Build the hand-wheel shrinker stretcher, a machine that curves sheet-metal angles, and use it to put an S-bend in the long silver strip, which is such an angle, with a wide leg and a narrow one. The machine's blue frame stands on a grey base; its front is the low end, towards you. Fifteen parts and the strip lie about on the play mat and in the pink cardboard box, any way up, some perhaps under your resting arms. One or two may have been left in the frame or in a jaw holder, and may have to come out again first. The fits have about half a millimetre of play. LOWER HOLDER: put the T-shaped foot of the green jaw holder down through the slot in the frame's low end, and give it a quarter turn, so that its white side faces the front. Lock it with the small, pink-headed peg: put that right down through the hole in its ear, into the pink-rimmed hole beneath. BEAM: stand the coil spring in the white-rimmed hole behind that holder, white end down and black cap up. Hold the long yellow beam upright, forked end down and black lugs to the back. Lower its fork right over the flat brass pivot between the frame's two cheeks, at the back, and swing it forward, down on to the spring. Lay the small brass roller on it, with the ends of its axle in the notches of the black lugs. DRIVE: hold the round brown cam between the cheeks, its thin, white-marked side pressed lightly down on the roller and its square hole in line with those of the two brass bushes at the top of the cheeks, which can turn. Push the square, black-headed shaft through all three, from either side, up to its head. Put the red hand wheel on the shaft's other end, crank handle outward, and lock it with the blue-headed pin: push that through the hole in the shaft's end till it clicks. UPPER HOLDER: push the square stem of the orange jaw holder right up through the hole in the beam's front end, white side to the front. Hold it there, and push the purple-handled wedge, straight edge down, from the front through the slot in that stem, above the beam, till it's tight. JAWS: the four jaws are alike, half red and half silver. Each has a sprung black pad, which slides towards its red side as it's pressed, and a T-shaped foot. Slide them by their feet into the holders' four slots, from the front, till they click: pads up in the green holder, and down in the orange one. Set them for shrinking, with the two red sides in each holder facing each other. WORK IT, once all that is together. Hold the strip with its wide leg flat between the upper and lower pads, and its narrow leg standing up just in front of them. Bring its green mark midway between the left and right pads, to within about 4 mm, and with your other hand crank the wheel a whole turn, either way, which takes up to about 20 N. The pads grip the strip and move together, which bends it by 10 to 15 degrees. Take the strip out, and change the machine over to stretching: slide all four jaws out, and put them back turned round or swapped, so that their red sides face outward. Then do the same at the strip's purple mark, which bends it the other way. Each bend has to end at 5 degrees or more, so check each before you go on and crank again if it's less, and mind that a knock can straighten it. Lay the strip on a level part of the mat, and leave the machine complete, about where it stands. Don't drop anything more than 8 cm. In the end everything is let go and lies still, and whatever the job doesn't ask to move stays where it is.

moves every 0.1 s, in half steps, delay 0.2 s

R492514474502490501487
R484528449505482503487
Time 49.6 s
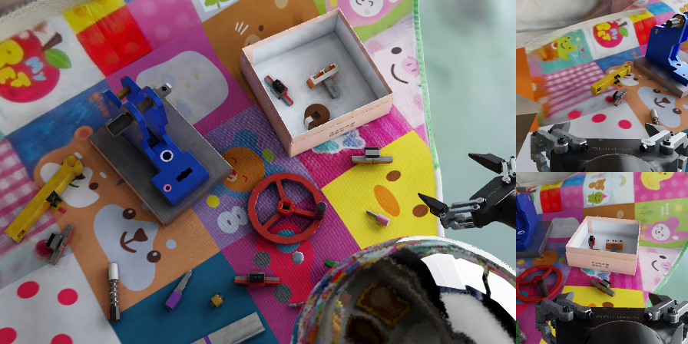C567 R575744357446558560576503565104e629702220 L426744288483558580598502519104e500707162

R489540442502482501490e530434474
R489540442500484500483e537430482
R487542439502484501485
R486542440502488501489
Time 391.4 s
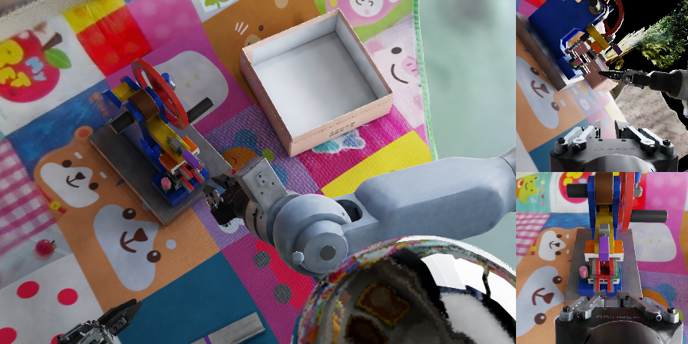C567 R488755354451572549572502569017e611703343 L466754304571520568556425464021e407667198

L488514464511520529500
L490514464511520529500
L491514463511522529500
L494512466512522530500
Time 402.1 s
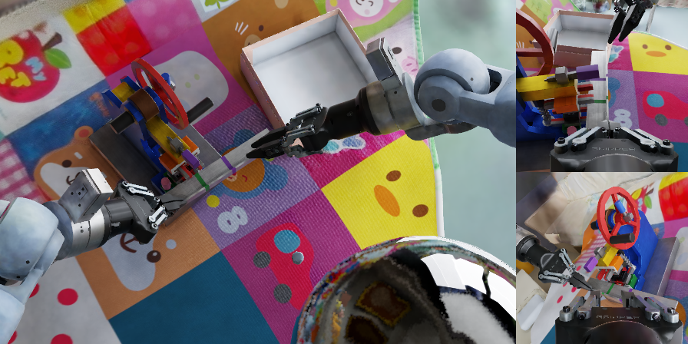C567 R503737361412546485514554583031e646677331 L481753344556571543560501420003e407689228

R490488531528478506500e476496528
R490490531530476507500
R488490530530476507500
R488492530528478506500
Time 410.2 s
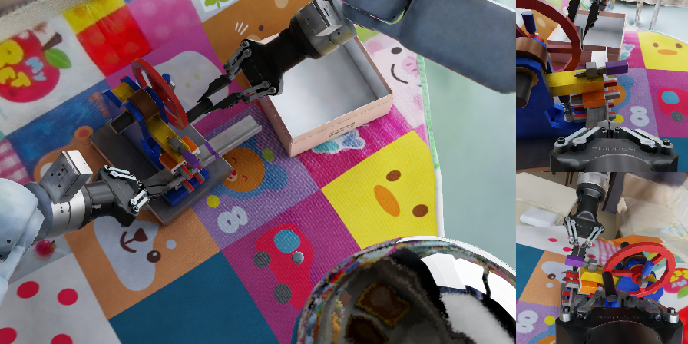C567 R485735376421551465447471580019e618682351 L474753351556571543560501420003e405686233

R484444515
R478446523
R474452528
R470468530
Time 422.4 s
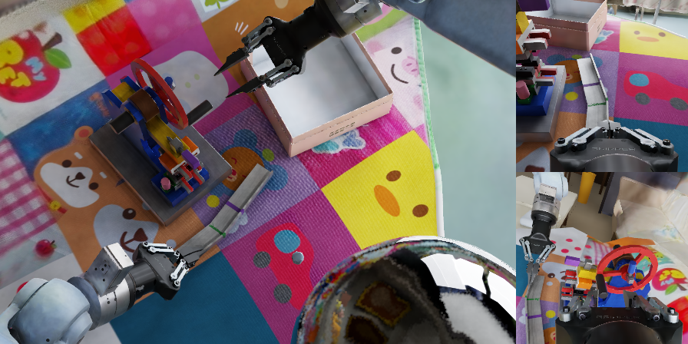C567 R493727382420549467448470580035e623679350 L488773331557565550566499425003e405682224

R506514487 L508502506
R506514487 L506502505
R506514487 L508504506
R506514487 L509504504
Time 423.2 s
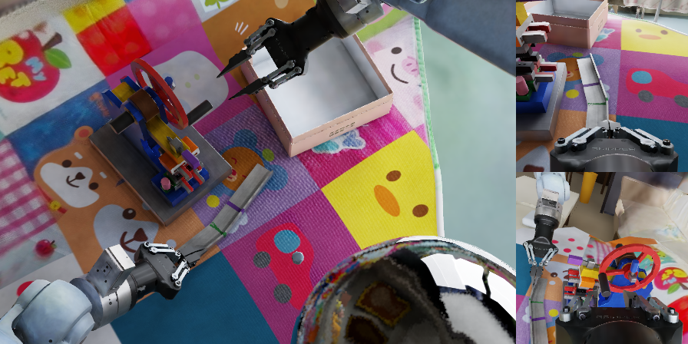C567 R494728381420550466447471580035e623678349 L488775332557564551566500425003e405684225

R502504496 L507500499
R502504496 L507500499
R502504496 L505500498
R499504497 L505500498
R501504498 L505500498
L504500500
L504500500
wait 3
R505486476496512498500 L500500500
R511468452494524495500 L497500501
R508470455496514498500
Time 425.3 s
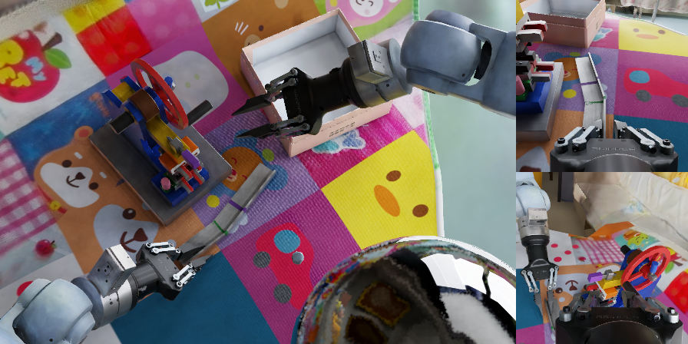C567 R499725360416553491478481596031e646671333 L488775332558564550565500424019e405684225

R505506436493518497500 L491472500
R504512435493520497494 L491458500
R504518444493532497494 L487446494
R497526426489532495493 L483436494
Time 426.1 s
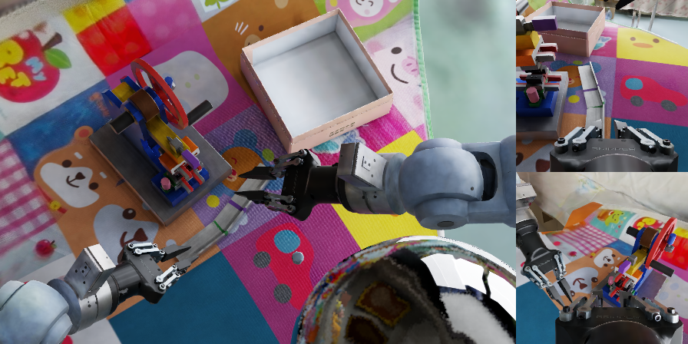C567 R499733342423559522522492597023e647676330 L482762327559565549565499424019e404675216

R482524487493520497500 L446494484e506482463
R479530503493528497500 L439492478e506480459
R479526497493520497500e445544527 L441496484
R481532509494524495500e436542530 L470496497
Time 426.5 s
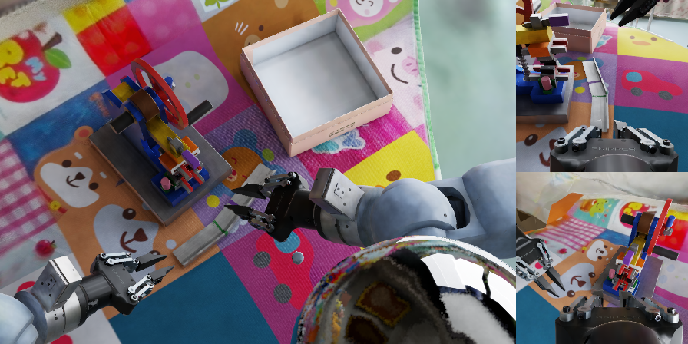C567 R496738340429562533539496592023e637688334 L472762322559564549565499424019e404671210

R474536523494532495500 L494494504
R467546518491534496500 L498492504
R474546523492534494500 L498492504
R482530516494522495500e439528513 L498494504
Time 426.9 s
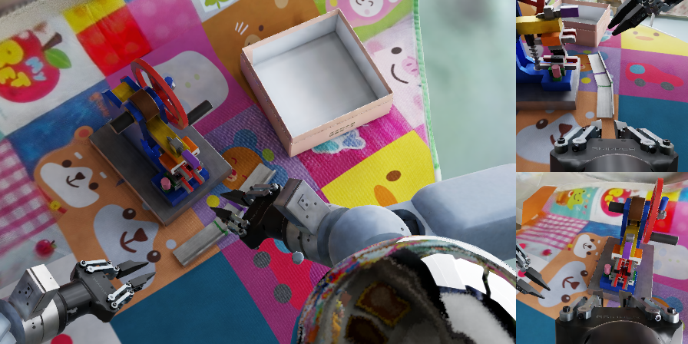C567 R491745343439567543557499582023e623700338 L468762321558565549565499424019e404669208

R487524514496514498500e463506514 L500494504
R492524516501510498500 L500494504
R493526510499508497500 L500494504
R496522509499506497500 L498494504
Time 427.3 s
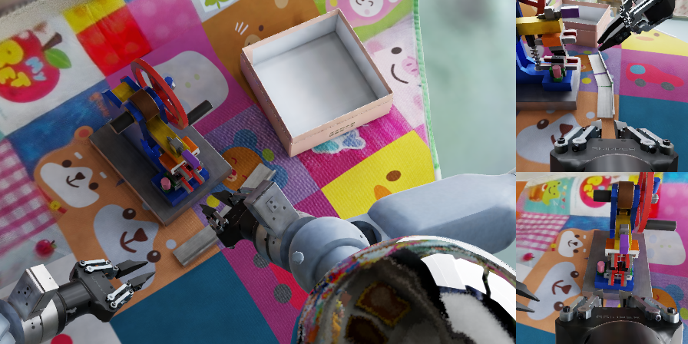C567 R488750345446569548567501575023e613706340 L468762321558565549565499424019e404669207

R496518509498506499500 L499494502
R497516507 L499496502
R497514507499504497500
R497512505499504497500
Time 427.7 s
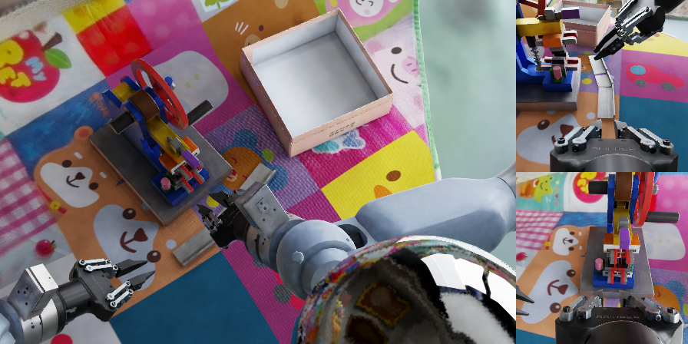C567 R487755347448570549570501572023e610709339 L468762321558564550565499424019e404669207

R496512505498504499500
R497510505
R498506504
hold
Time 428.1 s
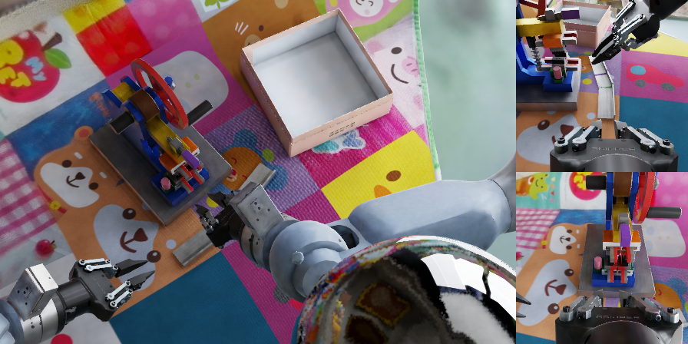C567 R486757347450571550571501570023e608710339 L468762321558564550565500424019e404669207

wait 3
R487504514500504500507
R475510526500504500507
R483508523500502500505
R488510521
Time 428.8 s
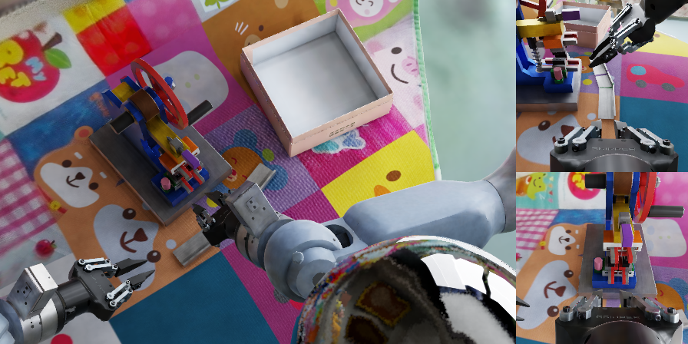C567 R483758349451571550572501569028e606710339 L468761321558564550565500424019e404669207

R485512517
R485512522500502500500
R491508515
R492506512
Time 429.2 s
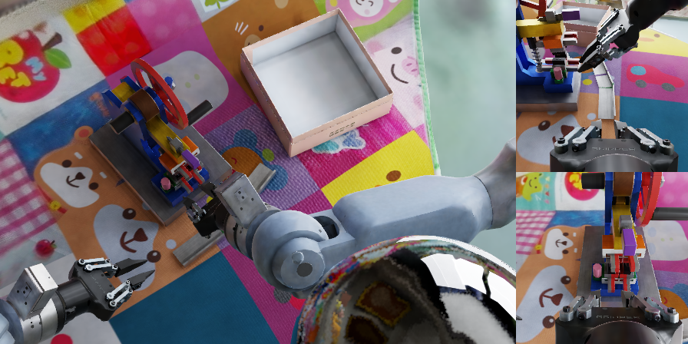C567 R480760352451571550572502569029e604711339 L468761321558564550565500424019e404669207

R491506509
R493508510
R496506509
R494506508
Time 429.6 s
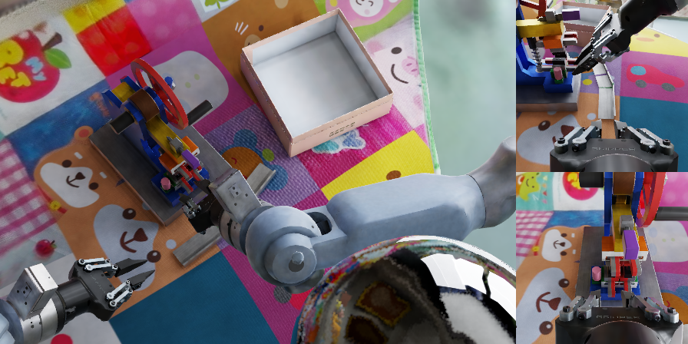C567 R479762354451571550573502569029e603711339 L468761321558564550565500424019e404669207

R492506507
R496506505
R498504504
hold
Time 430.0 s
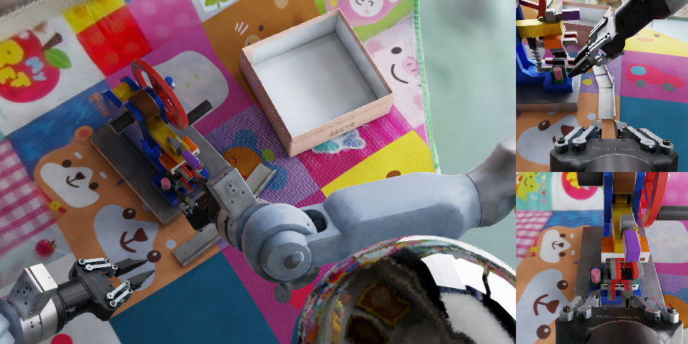C567 R478763355451571551573502569029e602711339 L468761321558564550565500424019e404669207

hold
R501500503500500500471
R501500503500500500471
R499498502500500500481
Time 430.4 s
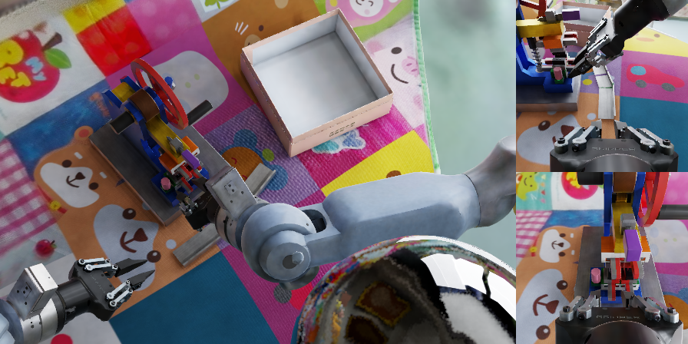C567 R478764355451571550573502569019e602711339 L468761321558564550565500424019e404669207

R498498499500500500491
R500498500500500500491
R500498500500500500491
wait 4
R502498496
R505498494
R510500489
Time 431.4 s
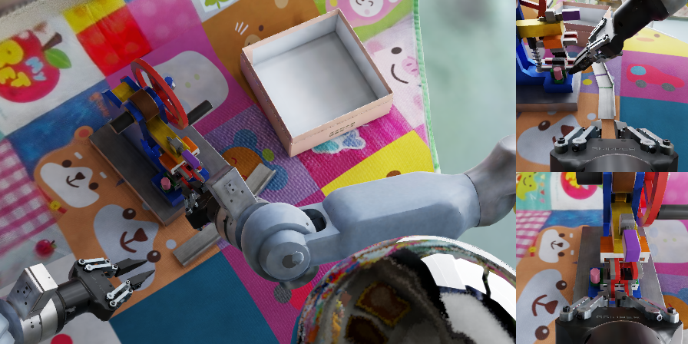C567 R478764356451571551573501568010e602711339 L468761321558564550565500424019e404669207

R514500484
R517500477
R520500476
R521500474
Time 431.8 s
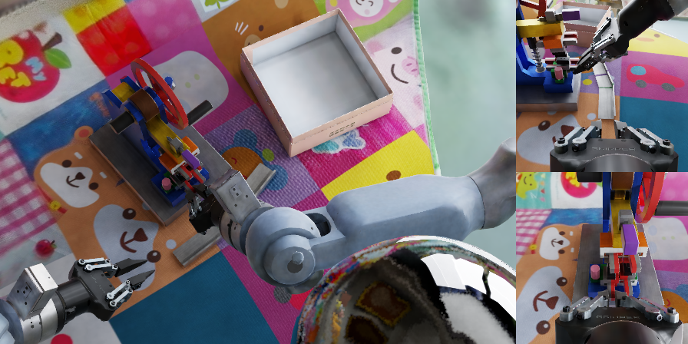C567 R480764353451571551573501568010e604712339 L468761321558564550565500424019e404669207

R520500476
R516500479
R513500486
R510498489
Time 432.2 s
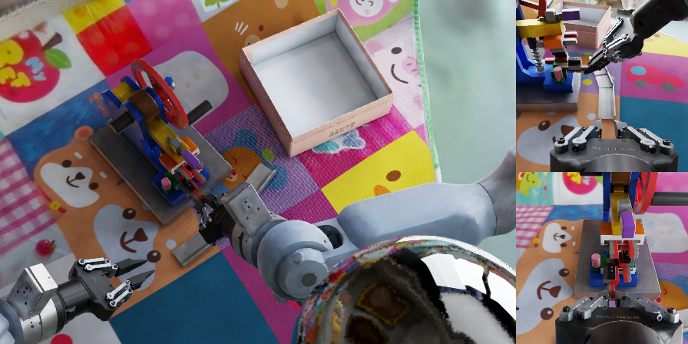C567 R484763350451571551573502568010e606712338 L468761321558564550565500424019e404669207

R509500491
R510500489
R511500490
R511498490e511510485
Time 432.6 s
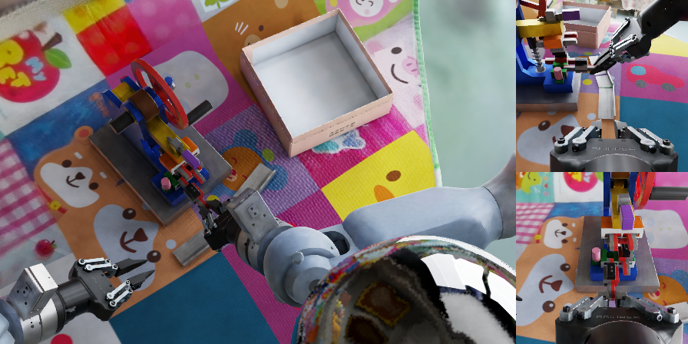C567 R486764347451571550573502568010e608712337 L468761321558564550565500424019e404669207

R508498493e509510485
R504500495
hold
hold
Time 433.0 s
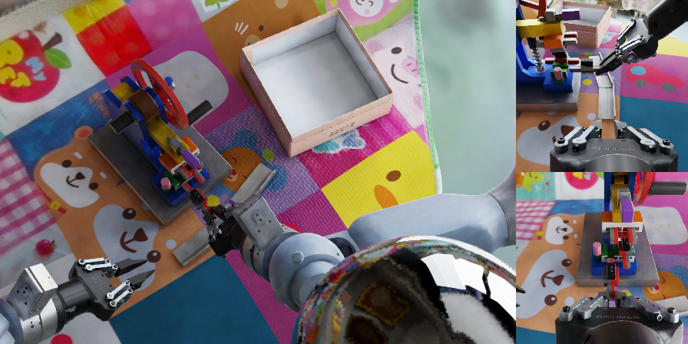C567 R487764346451571550573502569010e609713335 L468761321558564550565500424019e404669207

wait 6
R484476477 L474466508504498495500
R469452453502502501491 L450432517509498491500
R447456438 L434428524509498495500
R447478444499500502491 L442438521506498496500
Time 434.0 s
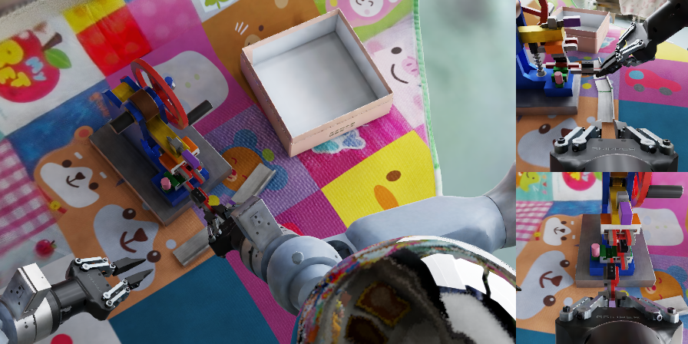C567 R485759343452570552574500567010e605716333 L464755322561560551565499424019e405667206

R449492452e435576421 L449442520506498496500
R442508469498502499491e441570422 L450444518506498496500
R442528482496506498491 L450442518507498494500
R444526498 L451444519507498494500
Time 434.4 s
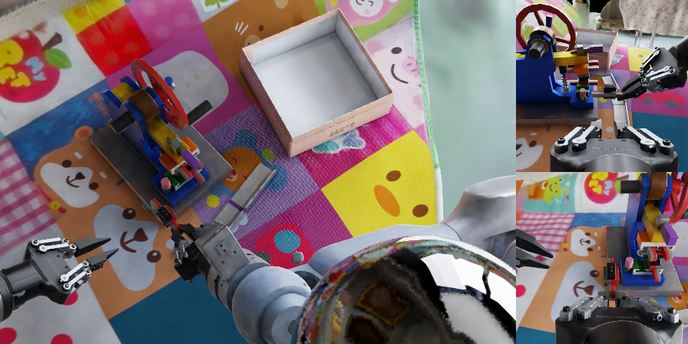C567 R475755334451570552574501568010e593725327 L455744325562557554565500424019e405663203

R448538511e455496508 L467470513
R453548529e466488522 L486490507
R461546537501502498491
R469544528
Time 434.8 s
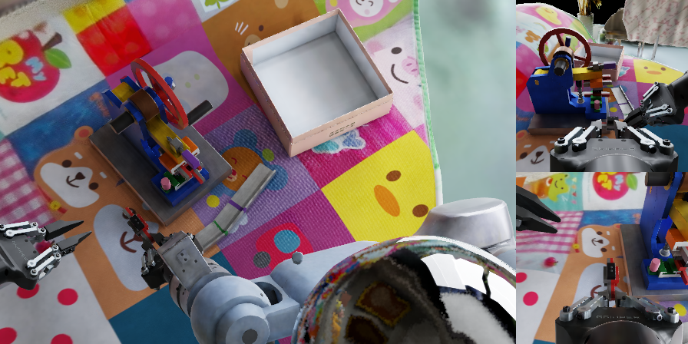C567 R464761334452570553575501566010e583729322 L448735328564553556566501425019e405662202

R475540521500502500491
R482538520
R484528515
R487524514
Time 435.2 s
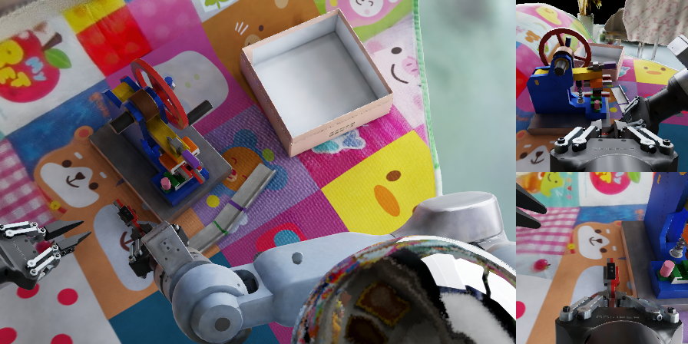C567 R458770340453570554576501565010e579728324 L448735328564553556566501425019e405662202

R487518509
R491510505498500499491
R496510500
R496510498
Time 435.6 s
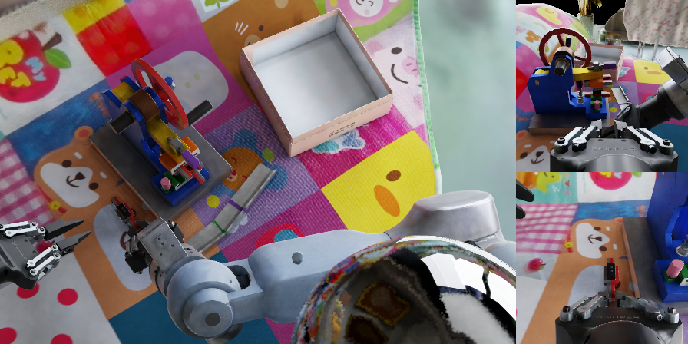C567 R457773342454571554576501565010e578728324 L448735328564553556566501425019e405662202

R496512498e495496506
R497514496e495496506
R498514499
R498514499
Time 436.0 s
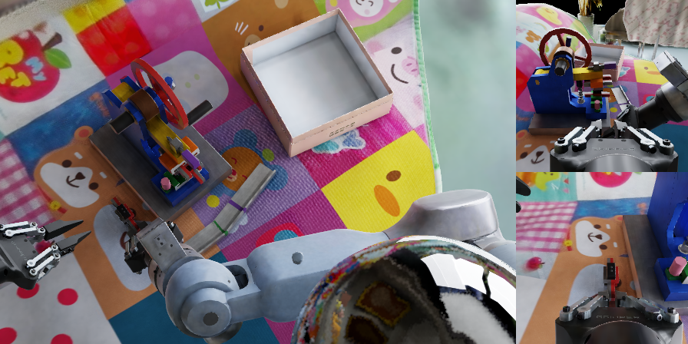C567 R456775342454571553576501565010e578728324 L448735328564553556566501425019e405662202

R500510500
R498506499
hold
hold
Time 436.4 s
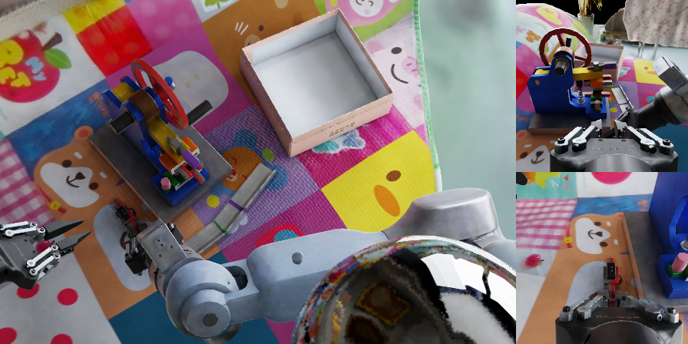C567 R456776342454571553576501565010e578727325 L448735328564553556566501425019e405662202

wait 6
R500500500
hold
R500500500501500498517
R500498500501500498517
R501498498500500500515
R503498499500500500505
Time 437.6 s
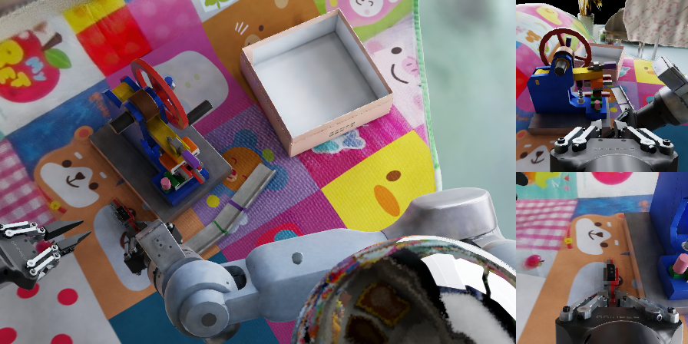C567 R456776342454571554576501565021e577727325 L448735328564553556566501425019e405662202

R505486494
R509472491
R510456487
R510446487
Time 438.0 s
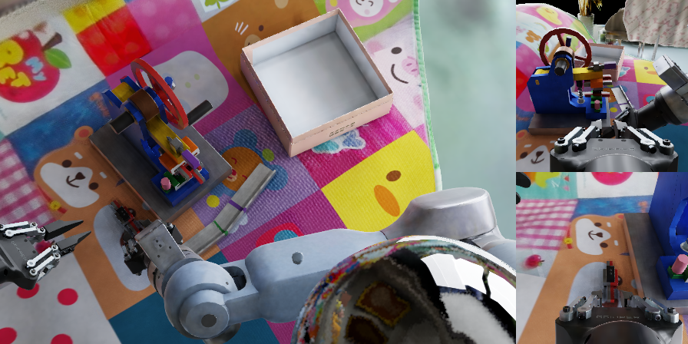C567 R457775341454571554576500565026e577727325 L448735328564553556566501425019e405662202

R511440485
R511438485
R533452500
R554466516501496503500
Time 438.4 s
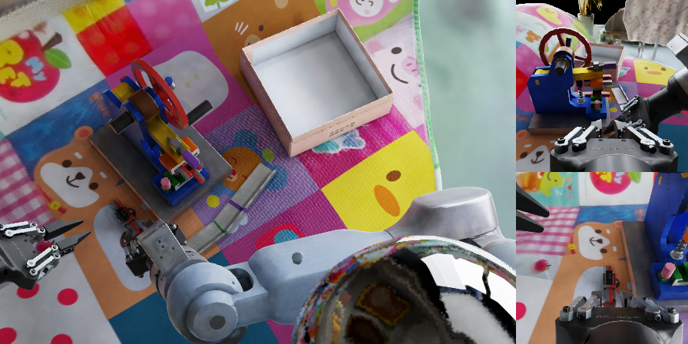C567 R459765338455571554576500565026e580727326 L448735328564553556566501425019e405662202

R552480520
R550478517
R557478515499496502500e563470530
R551482517e556468531
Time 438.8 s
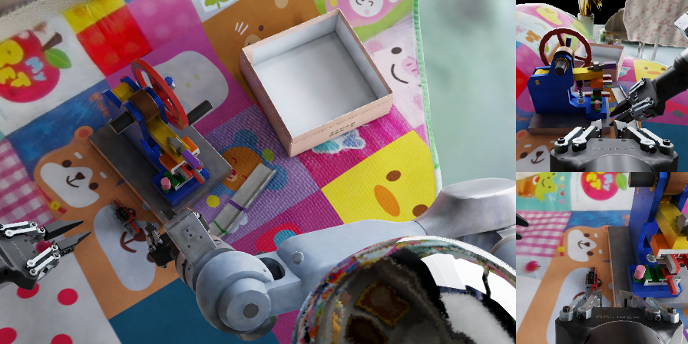C567 R469761342453571553575500566026e589724329 L448735328564553556566501425019e405662202

R544478518
R544482514499496502500
R546482519
R527484513
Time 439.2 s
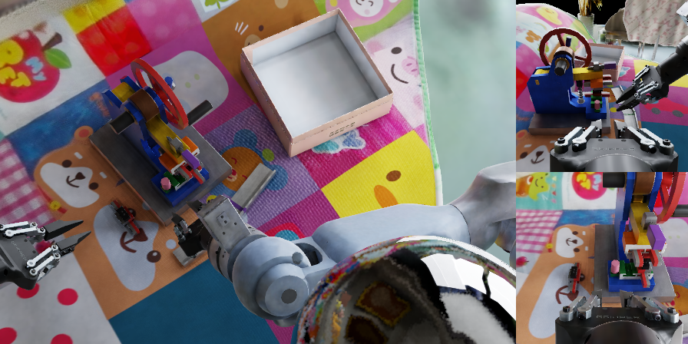C567 R480759346452571552574500567026e599719332 L448735328564553556566501425019e405662202

R519490511
R518494513e527472517
R521496516502498501500e526468519
R514494513
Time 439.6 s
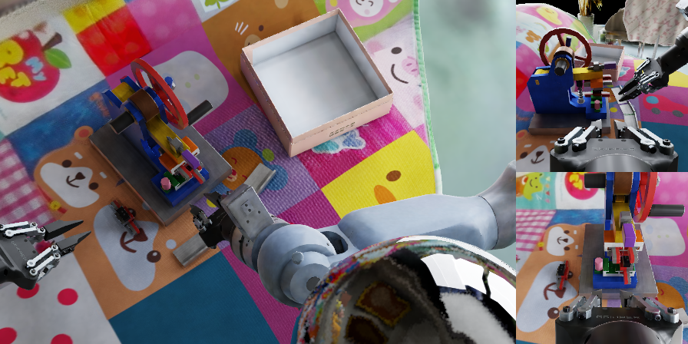C567 R485758349452571551574501568026e607715334 L448735328564553556566501425019e405662202

R512494508
R510494507
R509494509
R508494511500498500500
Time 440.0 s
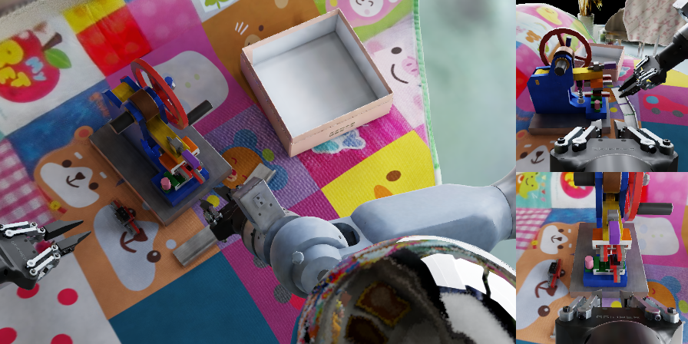C567 R488758350451571551573500569026e611711336 L448735328564553556566501425019e405662202

R509492509e515478511
R507492508e510482511
R502494501
R499494497
